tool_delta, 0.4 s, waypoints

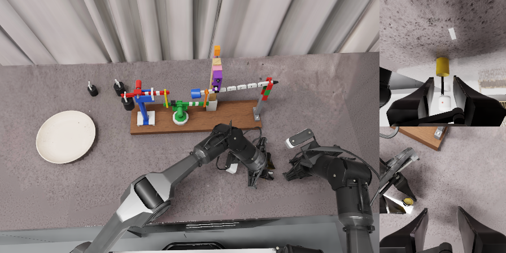R 313 727 264, -4 88 47, 88 -19 43, 42. L 248 806 248, 67 70 -24, 34 0 94, 28. Camera 852, 0 89 45, 100 0 0

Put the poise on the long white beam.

R500500500500500500501 L500499501500501500496
